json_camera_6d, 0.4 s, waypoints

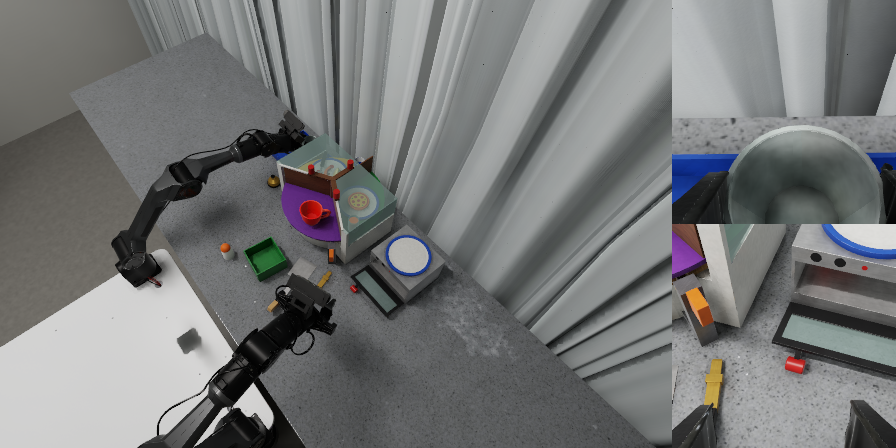R -34 169 911, 44 -25 86, 84 46 -29, 49. L -95 -280 1374, 65 -15 75, 63 66 -41, 59. Camera 1065, 0 -54 -84
{"right": {"position": [-0.034, 0.169, 0.911], "rotation": [0.321, -0.852, -0.413, 0.840, 0.458, -0.291], "gripper": 0.049}, "left": {"position": [-0.095, -0.280, 1.374], "rotation": [0.433, -0.739, -0.516, 0.630, 0.658, -0.413], "gripper": 0.059}}

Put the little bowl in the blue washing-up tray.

{"right": {"position": [-0.034, 0.169, 0.911], "rotation": [0.321, -0.852, -0.413, 0.839, 0.458, -0.293], "gripper": 0.050}, "left": {"position": [-0.094, -0.274, 1.386], "rotation": [0.434, -0.741, -0.513, 0.633, 0.656, -0.412], "gripper": 0.049}}
